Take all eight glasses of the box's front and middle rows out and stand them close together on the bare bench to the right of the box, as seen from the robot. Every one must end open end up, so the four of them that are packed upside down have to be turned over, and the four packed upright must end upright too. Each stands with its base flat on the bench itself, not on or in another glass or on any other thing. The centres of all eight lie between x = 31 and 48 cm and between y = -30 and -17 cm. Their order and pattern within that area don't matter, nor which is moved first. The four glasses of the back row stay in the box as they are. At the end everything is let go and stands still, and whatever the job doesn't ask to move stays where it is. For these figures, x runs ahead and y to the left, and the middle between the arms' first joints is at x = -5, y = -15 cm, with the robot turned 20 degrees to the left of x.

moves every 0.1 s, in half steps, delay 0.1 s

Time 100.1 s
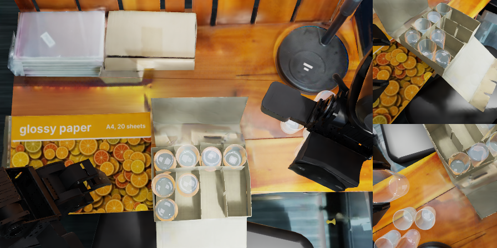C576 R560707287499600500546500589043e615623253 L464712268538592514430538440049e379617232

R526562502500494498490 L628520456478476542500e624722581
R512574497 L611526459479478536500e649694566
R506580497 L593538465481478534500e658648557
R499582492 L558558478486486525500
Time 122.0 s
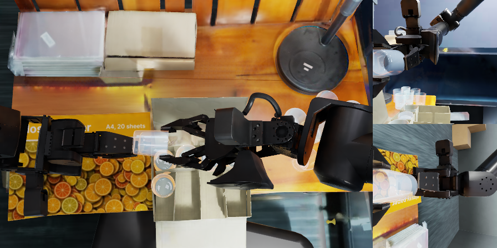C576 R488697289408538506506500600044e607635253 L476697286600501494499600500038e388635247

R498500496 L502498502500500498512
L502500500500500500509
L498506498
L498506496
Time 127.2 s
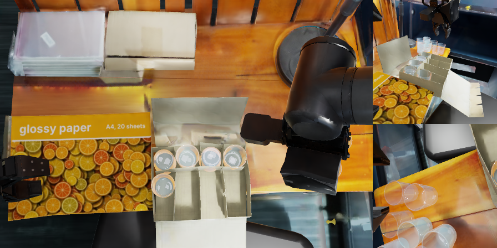C576 R562718282530595490520504598055e589607275 L441702274589544511459588477105e374608229

R394496488495444514500
R390496486495442514500
R390496486495442514500
R390496488497444512500e437500512
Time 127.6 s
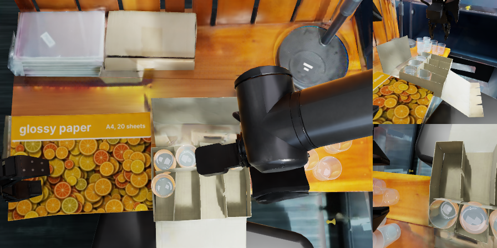C576 R538718279522598497479508597055e575603280 L441702274589544511459588477105e374608229

R392498488497444512500e444506507
R386500481493444515500
R388500480493444515500
R393498490497444514500e470528499
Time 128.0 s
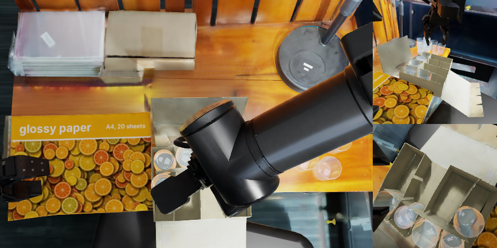C576 R515718276512599500440507580055e564605281 L441702274589544511459588477105e374608229

R397498490497448514500
R393502478493450515500
R412514484495462511500e501580486
R430528486495476509500
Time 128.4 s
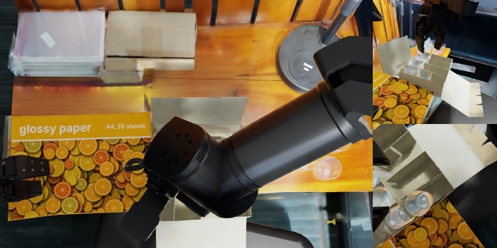C576 R494717275503600502415502553055e560614280 L441702274589544511459588477105e374608229

R457550486495486507500
R473564492498492504500
R489560491
R497548490
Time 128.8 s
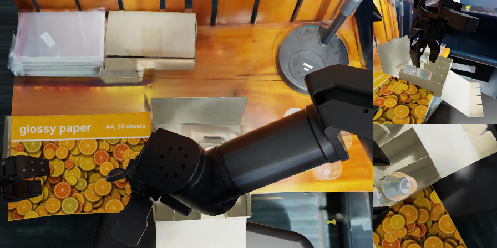C576 R488728274500600501411500546055e560628276 L441702274589544511459588477105e374608229

R500524496
R500508498e507516493
Re508510495
hold
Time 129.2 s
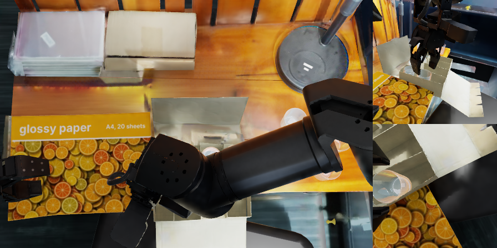C576 R487731273500600500411500546055e560632274 L441702274589544511459588477105e374608229

hold
hold
hold
hold
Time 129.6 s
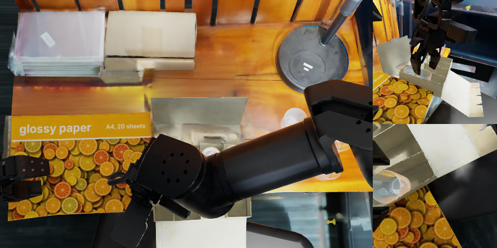C576 R488731274500600500411500546055e560633273 L441702274589544511459588477105e374608229

hold
R500506500
R500512500
R500516500
R498516498e510532483
R498510498e514534481
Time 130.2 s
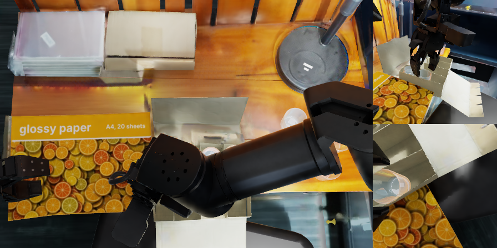C576 R488733275501600501411500545055e560635272 L441702274589544511459588477105e374608229

R500500500500500500500
R500500500500500500500
hold
hold
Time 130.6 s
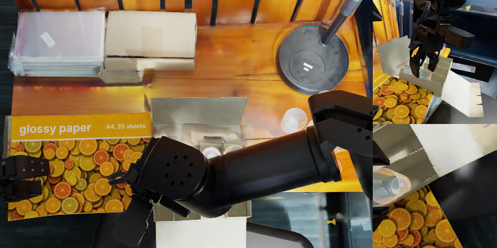C576 R488734274501600501411500546055e562638271 L441702274589544511459588477105e374608229

R500498500
hold
R500496500500500500476
R500496498500500500476e511518489
R500498500500500500483e509518489
R497502494498500502487
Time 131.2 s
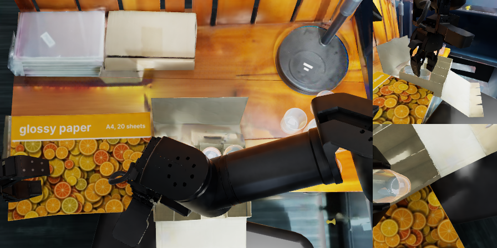C576 R488734274501600501411500546045e562639270 L441702274589544511459588477105e374608229

R498500498500500500487
R498498500500500500487
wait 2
R496476500
R496452500
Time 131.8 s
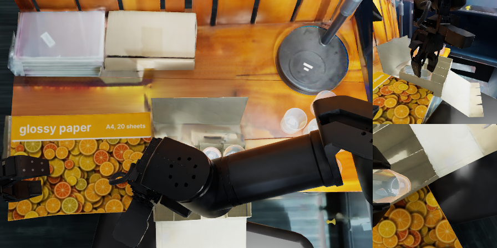C576 R488732274501600500411501546045e564639270 L441702274589544511459588477105e374608229

R494416503500502502490
R496396504e525476512
R501396508502512502490e529484507
R509408505502522504490
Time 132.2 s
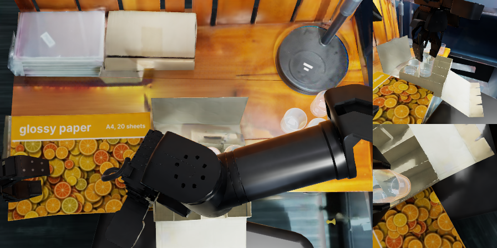C576 R488714274502600500413501550045e568635272 L441702274589544511459588477105e374608229

R529430507500526504490
R546444516500528502490
R579468525500538500490
R599482531502544502490
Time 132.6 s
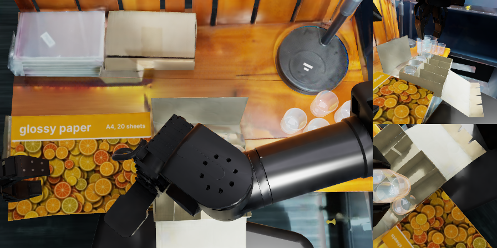C576 R498703277500600500427500568045e578633271 L441702274589544511459588477105e374608229

R620494533500552500490
R626496532500554500490
R630498534500556502490
R630500534500556502490
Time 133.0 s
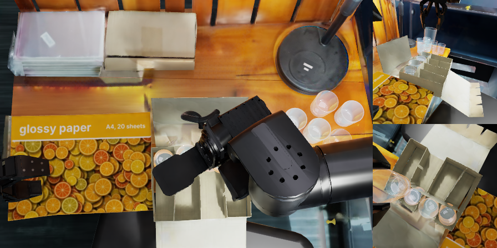C576 R524702285500600501458499591045e596632263 L441702274589544511459588477105e374608229

R624504533498554502490
R615508531498550500490
R589522524500542500490
R566536518500534500490e524528454
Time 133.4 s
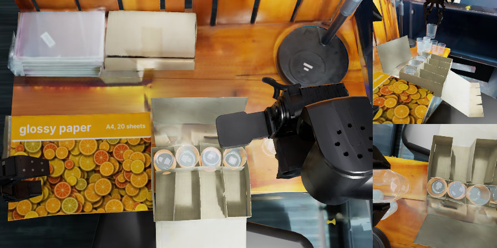C576 R547704292500600501492499600045e609634252 L441702274589544511459588477105e374608229

R539556504498524500490
R522570500498520500490
R505578493496510502490
R497580494
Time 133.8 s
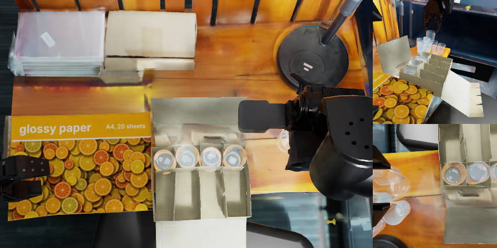C576 R552717294500600501505499600045e609640246 L441702274589544511459588477105e374608229

R499580494
R499578494
R499558494
R497538494
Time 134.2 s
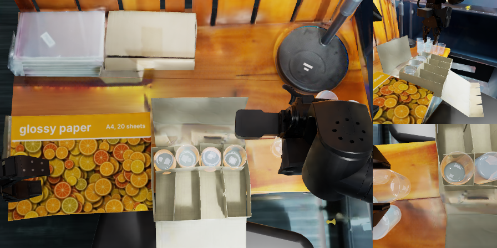C576 R552732293500600500505500600045e606646243 L441702274589544511459588477105e374608229

R496516498
R498506498
hold
hold
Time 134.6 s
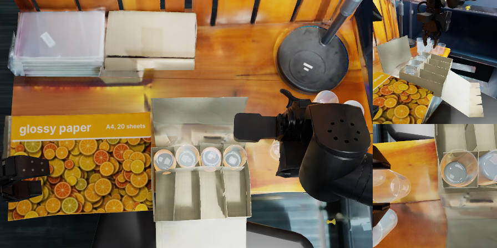C576 R552734293500600500506500600045e605648242 L441702274589544511459588477105e374608229

hold
hold
R498500500500502500514
R498500500500502500506
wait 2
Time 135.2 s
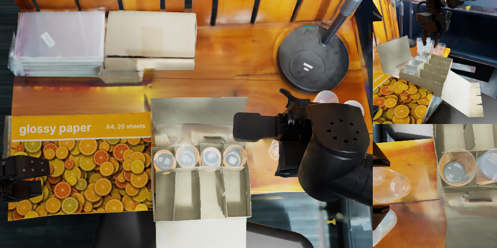C576 R552734293499600500506500600051e605648242 L441702274589544511459588477105e374608229

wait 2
R500480500
R500460500
R501434506502500500540
R503420508502500500540
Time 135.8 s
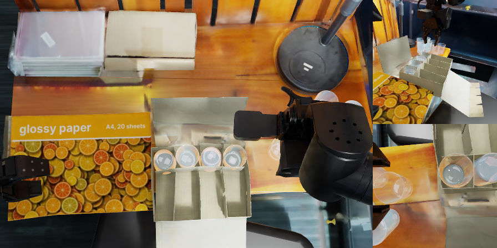C576 R552727292500600498507502600062e607645244 L441702274589544511459588477105e374608229

R502416522504502500540
R503420536504506500525
R507428552504506500513
R510434561504506500505
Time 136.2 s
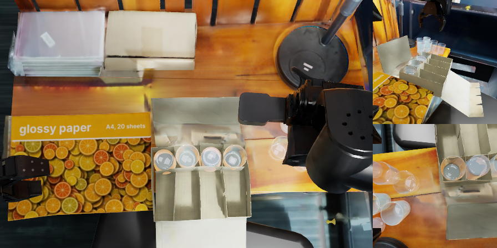C576 R553712297499600499511501599104e608639248 L441702274589544511459588477105e374608229

R509446557502506498500
R506458546
R502478526
R501492510
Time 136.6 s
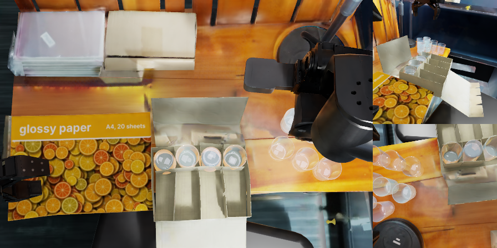C576 R554704306500600500514500599105e608635253 L441702274589544511459588477105e374608229

Re499506494
Re501506494
hold
hold
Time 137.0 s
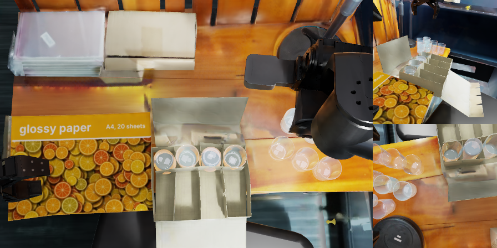C576 R554703306500600500513500599105e607635253 L441702274589544511459588477105e374608229

hold
hold
hold
hold
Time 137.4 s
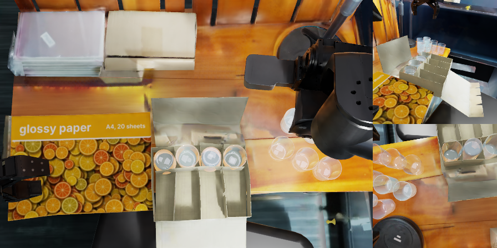C576 R554703306500600500513500599105e607635253 L441702274589544511459588477105e374608229

hold
hold
hold
hold
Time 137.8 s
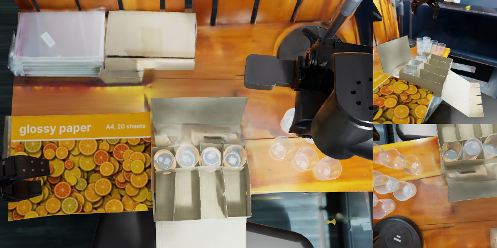C576 R554703306500600500513500599105e607635253 L441702274589544511459588477105e374608229

hold
hold
hold
hold
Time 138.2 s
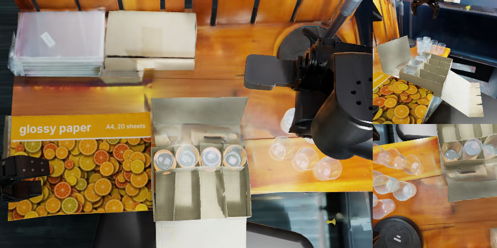C576 R554703306500600500513500599105e607635253 L441702274589544511459588477105e374608229

done
